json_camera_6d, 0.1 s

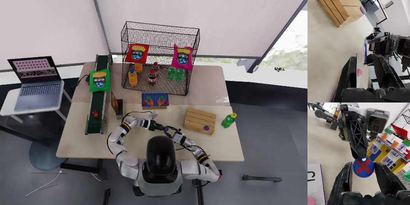R 81 168 1086, -81 -46 36, 48 -88 -6, 34. L 62 160 1088, 94 26 23, 19 16 -97, 24. Camera 1126, 2 -51 -86
{"right": {"position": [0.081, 0.168, 1.086], "rotation": [-0.346, -0.128, -0.929, 0.476, -0.878, -0.056], "gripper": 0.034}, "left": {"position": [0.062, 0.160, 1.088], "rotation": [0.284, -0.953, -0.103, 0.193, 0.162, -0.968], "gripper": 0.024}}

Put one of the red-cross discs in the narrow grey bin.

{"right": {"position": [0.081, 0.168, 1.086], "rotation": [-0.346, -0.128, -0.929, 0.477, -0.877, -0.057], "gripper": 0.000}, "left": {"position": [0.062, 0.161, 1.088], "rotation": [0.284, -0.953, -0.103, 0.193, 0.162, -0.968], "gripper": 0.000}}
